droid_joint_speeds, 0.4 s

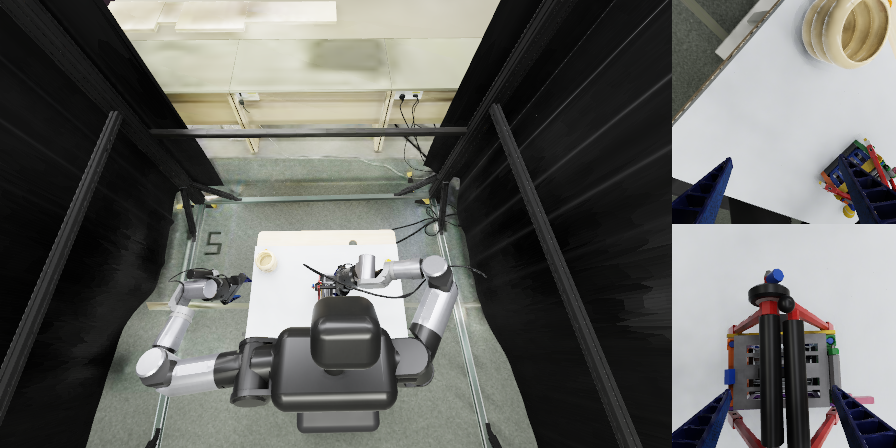R joints -85 -51 98 -111 105 -34 85, 303 -4 190, 2 50 -87, 100 -2 1, 80. L joints 12 80 1 -102 95 58 41, 291 401 211, 23 -28 -93, 71 -61 36, 85. Camera 40 -1 1440, 42 -1 -91, -2 -100 1

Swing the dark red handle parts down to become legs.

[0.04, 0.08, 0.00, 0.07, 0.05, 0.01, 0.02, 0.23, 0.00, 0.00, 0.00, 0.00, 0.00, 0.00, 0.00, 0.17]
